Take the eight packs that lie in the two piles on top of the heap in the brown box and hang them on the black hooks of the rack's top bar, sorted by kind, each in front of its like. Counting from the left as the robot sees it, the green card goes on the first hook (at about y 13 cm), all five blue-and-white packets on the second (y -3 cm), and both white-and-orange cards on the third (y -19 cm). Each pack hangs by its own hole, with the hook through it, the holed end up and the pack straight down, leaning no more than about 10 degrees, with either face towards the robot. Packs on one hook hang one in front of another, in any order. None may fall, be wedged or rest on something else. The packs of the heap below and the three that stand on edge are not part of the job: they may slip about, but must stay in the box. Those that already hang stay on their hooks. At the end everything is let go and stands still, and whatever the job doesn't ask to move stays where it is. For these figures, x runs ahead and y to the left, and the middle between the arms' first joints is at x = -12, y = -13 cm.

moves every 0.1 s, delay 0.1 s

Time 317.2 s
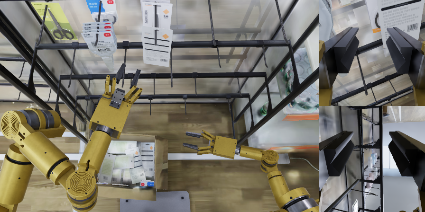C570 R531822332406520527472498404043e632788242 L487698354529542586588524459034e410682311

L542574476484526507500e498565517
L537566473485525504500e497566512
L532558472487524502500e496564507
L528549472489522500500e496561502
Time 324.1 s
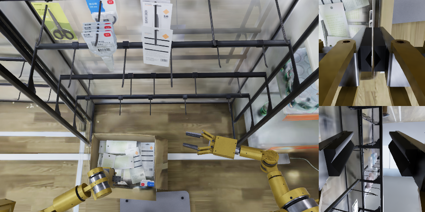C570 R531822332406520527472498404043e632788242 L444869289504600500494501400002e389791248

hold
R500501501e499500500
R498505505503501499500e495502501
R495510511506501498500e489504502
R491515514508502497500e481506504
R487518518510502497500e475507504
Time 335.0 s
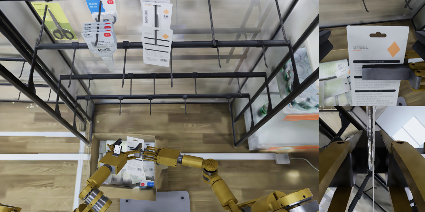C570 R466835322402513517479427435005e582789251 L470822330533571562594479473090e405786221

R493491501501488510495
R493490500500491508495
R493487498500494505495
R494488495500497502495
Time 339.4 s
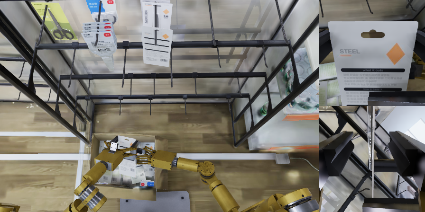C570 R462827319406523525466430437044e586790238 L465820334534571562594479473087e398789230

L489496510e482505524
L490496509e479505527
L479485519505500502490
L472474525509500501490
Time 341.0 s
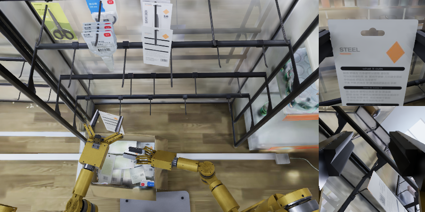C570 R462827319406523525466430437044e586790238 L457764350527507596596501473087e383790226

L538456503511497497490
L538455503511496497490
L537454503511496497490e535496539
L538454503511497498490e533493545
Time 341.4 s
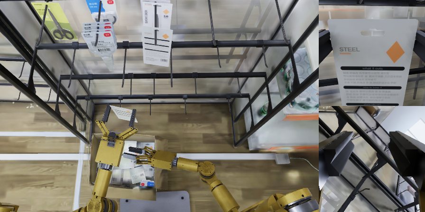C570 R462827319406523525466430437044e586790238 L471746351521491597598499479087e399789234

L534449505509498499490
L529448506504498499490
L519446509496498499490e545474554
L511444511490499500490e540452606
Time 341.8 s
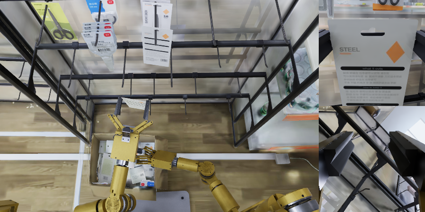C570 R462827319406523525466430437044e586790238 L481730354516490598599501484087e415779255

L510429510490502500490
L506424512490501501490
L509421510492501502490e519358600
L511418508494500502490e509355568
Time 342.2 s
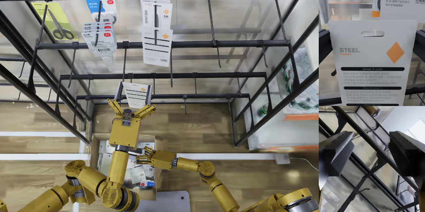C570 R462827319406523525466430437044e586790238 L485711359518511598598499482087e427745292

L514418505498499502490e503368537
L517424503501499501490
L520434503501499500490
L521439503500499500490
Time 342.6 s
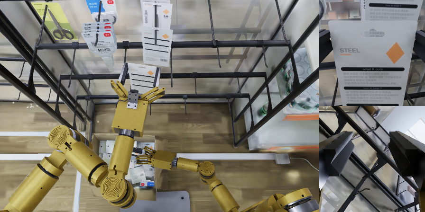C570 R462827319406523525466430437044e586790238 L494685361518517597598500482087e429698303

L520438502500499500490
L519438502500499500490
L508458501
L498479499
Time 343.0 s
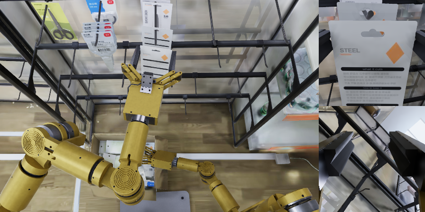C570 R462827319406523525466430437044e586790238 L502664362517518597598500483087e427671296

L499497500
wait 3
L500500501
L500501502
L500501503
L501501503e494489496
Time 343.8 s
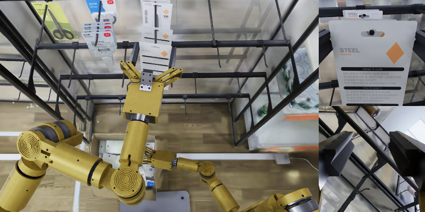C570 R462827319406523525466430437044e586790238 L502664362517518597598500483087e426668294

L500500502e493486495
L497495502
L500499502
L501501503
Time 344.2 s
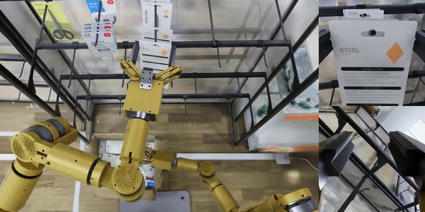C570 R462827319406523525466430437044e586790238 L502665363517518597599500483087e425665293

L500501503e495491496
L500501502e494488495
L498498503
L499499502
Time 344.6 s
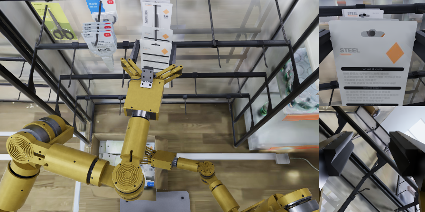C570 R462827319406523525466430437044e586790238 L502665365516518597599500483087e424663292

L500500502
L500501502
L500501502e496492496
L500501503e495490495
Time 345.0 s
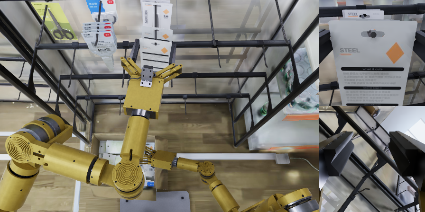C570 R462827319406523525466430437044e586790238 L502666366517518597599500483087e423662292

L498499503
L499500502
L500500502
L500501502
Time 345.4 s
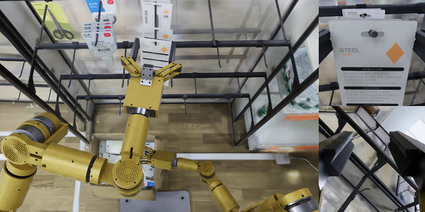C570 R462827319406523525466430437044e586790238 L502666366517518597599500483087e422660291

L500501502e497493496
L500501503e497492495
L500500500
L500500500
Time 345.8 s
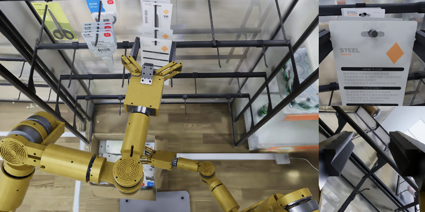C570 R462827319406523525466430437044e586790238 L502666367517518597599500483087e421659290

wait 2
L500500501
L500501502
L500501502
L500501502
L500501503
L500501502e497494496
L499501502e497493495
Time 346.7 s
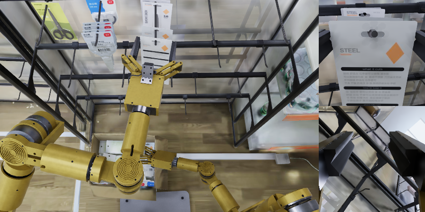C570 R462827319406523525466430437044e586790238 L502667368517518597599500483087e421658290

L498498502
L500499502
L500501502
L500501503
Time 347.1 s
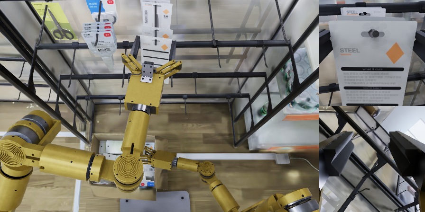C570 R462827319406523525466430437044e586790238 L502667369517518597599500483087e421657290

L500501502
hold
Le499496497
Le499496497
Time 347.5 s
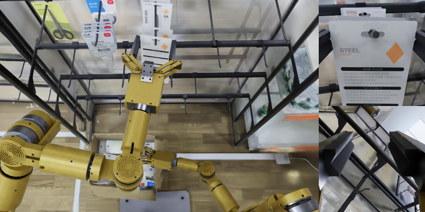C570 R462827319406523525466430437044e586790238 L502667370517518597599500483087e420657289

L499498501
hold
hold
L500501500499500500514
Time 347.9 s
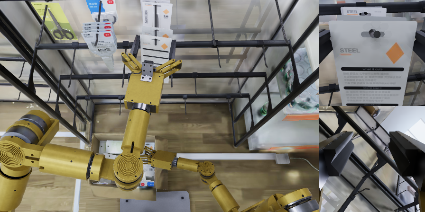C570 R462827319406523525466430437044e586790238 L502667370517518597599500483087e420657289

L500500500500500500505
hold
hold
hold
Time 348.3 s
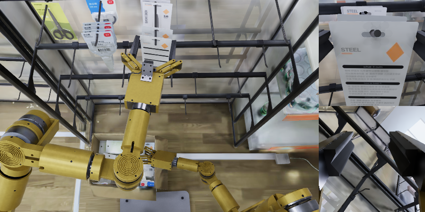C570 R462827319406523525466430437044e586790238 L502667370517518597599500483089e420657289

hold
L500499494502500500500
L499498488504500499500
L499497486505500499500
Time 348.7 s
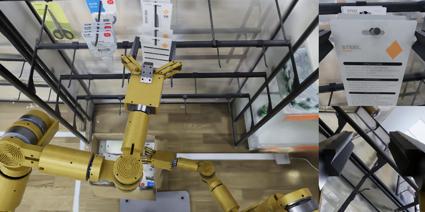C570 R462827319406523525466430437044e586790238 L502667367517516597599499483089e420656289

L500498489505500500500
L500498488505500500500
L500498486505500500500
L500498485505501500500
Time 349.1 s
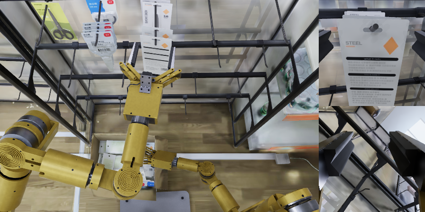C570 R462827319406523525466430437044e586790238 L501666362516508598599499484089e421656288

L500499489504501500500
L500500496502500500460
L500500500501500500460
L500500501500500500460
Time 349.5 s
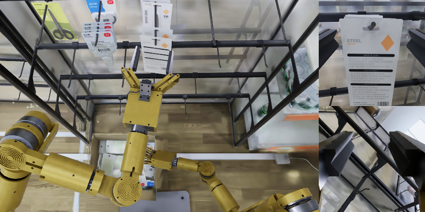C570 R462827319406523525466430437044e586790238 L501665360517504598599500483060e421655287

L500500501500500500474e499496496
L500500501500500500491e499496496
L499498501
L499500505
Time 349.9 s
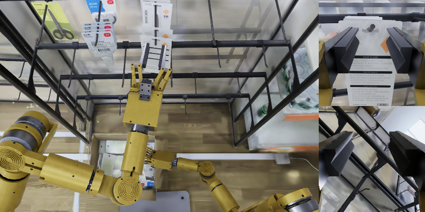C570 R462827319406523525466430437044e586790238 L501665360517504598599500483034e421655287

L499500509
L499500511
L499501512
L499501512
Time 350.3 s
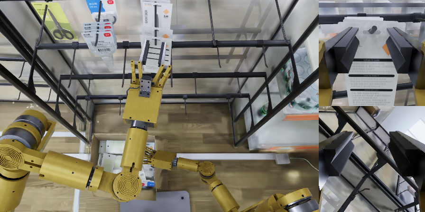C570 R462827319406523525466430437044e586790238 L501665363517504598598500483034e420655288

L498500512
L498501510
L498501509
L500498500
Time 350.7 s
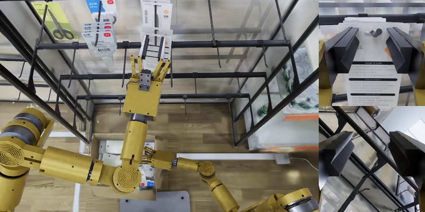C570 R462827319406523525466430437044e586790238 L501665367517504598598500483034e419656289

L501495491
L502494488
L502494488
L502494489
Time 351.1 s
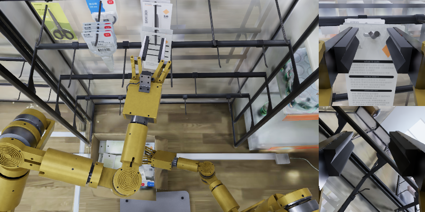C570 R462827319406523525466430437044e586790238 L501663363517504598599500483034e420655288

L502495491
L501497495
L499488484
L496479472
